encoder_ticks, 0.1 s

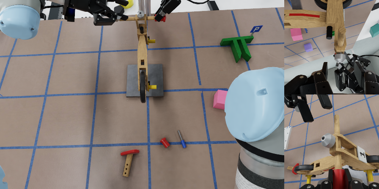R joints 92 -47 38 -58 -51 -87, 683 -54 322, -32 62 -72, 91 -1 -42, 22. L joints -87 -109 -83 -69 33 -79, 665 55 369, 13 -83 -54, 96 -4 29, 47. Camera 179 -17 801, 41 4 -91, -2 -100 -6
3090,1511,2477,1388,1465,1055,22,1063,809,1101,1263,2422,1144,47

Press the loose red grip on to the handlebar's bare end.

3090,1511,2477,1388,1465,1055,0,1049,827,1081,1247,2446,1051,46
